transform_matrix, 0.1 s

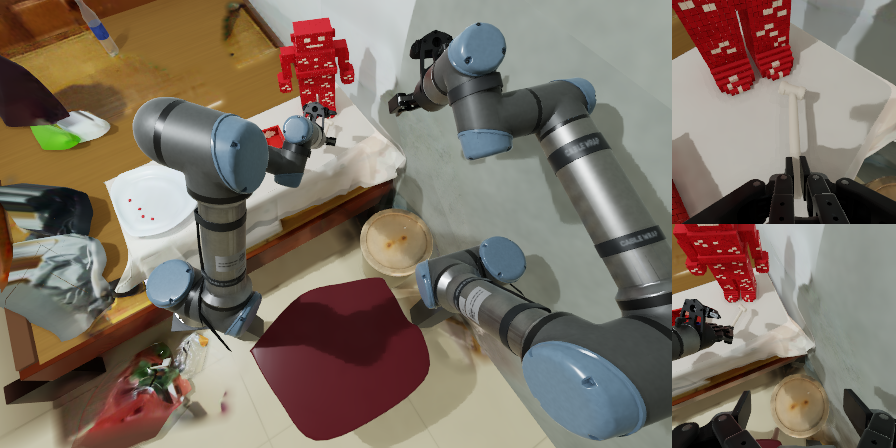R 333 -208 391, 47 4 -88, 9 -100 0, 88. L 528 18 54, 52 -21 -83, -33 -95 3, 10. Camera -237 20 1007, 42 -3 -91, -7 -100 0
right matrix: 0.880 0.088 0.467 0.333 0.077 -0.996 0.044 -0.208 0.469 -0.003 -0.883 0.391; gripper: 0.088
left matrix: 0.789 -0.325 0.522 0.528 -0.253 -0.945 -0.207 0.018 0.560 0.031 -0.828 0.054; gripper: 0.010

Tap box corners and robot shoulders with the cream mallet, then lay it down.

left matrix: 0.786 -0.336 0.519 0.526 -0.271 -0.942 -0.199 0.021 0.556 0.016 -0.831 0.040; gripper: 0.000
